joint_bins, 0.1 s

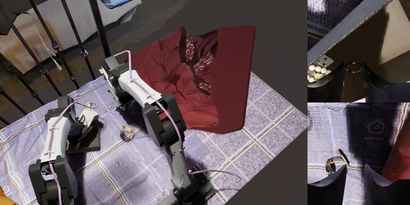R joints -3 120 102 -58 -1 -3, 429 -230 113, 25 0 -97, 0 -100 0, 29. L joints -24 145 125 -64 5 45, 448 16 21, 5 -13 -99, -94 -34 -1, 28. Camera -37 -30 958, 41 -31 -86, -60 -80 0

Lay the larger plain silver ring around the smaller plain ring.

128 128 128 128 128 128 88 128 128 128 128 128 128 51
